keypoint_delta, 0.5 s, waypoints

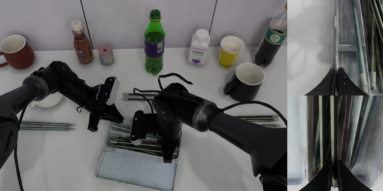R 55 678 283, 2 100 -2, 10 2 99, 6. L -81 684 367, 65 75 -15, -20 -2 -98, 2. Camera 713, -1 84 55, 100 1 0

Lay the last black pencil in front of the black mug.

R517471499497500509496499498 L500500500501500505499500496
